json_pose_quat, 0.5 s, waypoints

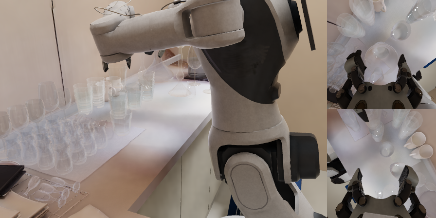R 444 -307 250, 31 56 -77, 87 -49 0, 108. L 515 -116 225, 35 -35 -87, -71 -70 0, 94. Camera -185 946 509, 39 -85 -35, -91 -41 -1
{"right": {"position": [0.444, -0.307, 0.250], "rotation": [0.172, -0.810, -0.476, -0.296], "gripper": 0.108}, "left": {"position": [0.515, -0.116, 0.225], "rotation": [0.097, 0.891, -0.375, 0.235], "gripper": 0.094}}

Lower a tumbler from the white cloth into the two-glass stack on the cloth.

{"right": {"position": [0.444, -0.307, 0.251], "rotation": [0.173, -0.809, -0.477, -0.297], "gripper": 0.109}, "left": {"position": [0.522, -0.121, 0.217], "rotation": [0.095, 0.896, -0.362, 0.241], "gripper": 0.063}}
